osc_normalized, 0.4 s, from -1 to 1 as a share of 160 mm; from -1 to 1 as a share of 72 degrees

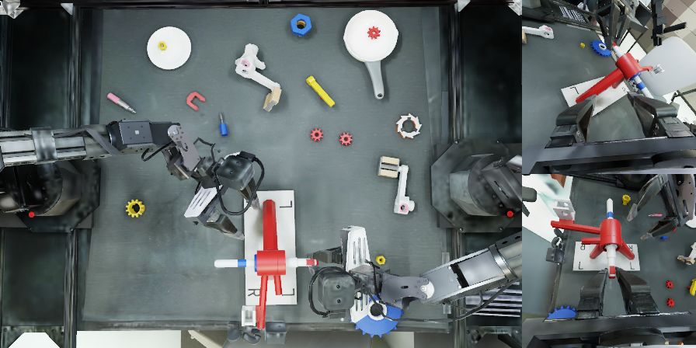R -144 -90 144, 6 71 -70, 99 4 12, 14. L -69 31 126, -66 -60 -45, -74 45 50, 61. Camera -21 -3 832, 6 1 -100, 0 -100 -1

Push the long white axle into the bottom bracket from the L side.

[0.002, 0.060, -0.001, 0.000, 0.000, 0.000, 1.00, 0.000, 0.000, 0.000, 0.000, 0.000, 0.000, -1.00]
